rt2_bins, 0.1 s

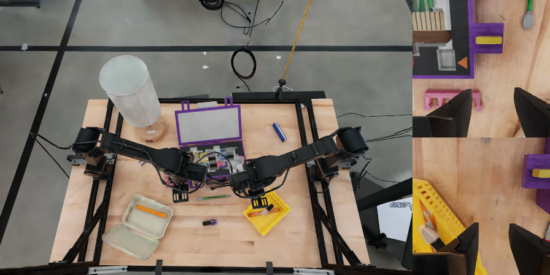R -76 -166 91, 0 0 -100, 99 13 0, 24. L -60 112 101, 1 -2 -100, -99 -12 0, 35. Camera -299 4 1055, 41 1 -91, 1 -100 -1

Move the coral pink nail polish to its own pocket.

0 128 128 128 128 128 128 179 119 123 128 127 128 129 143
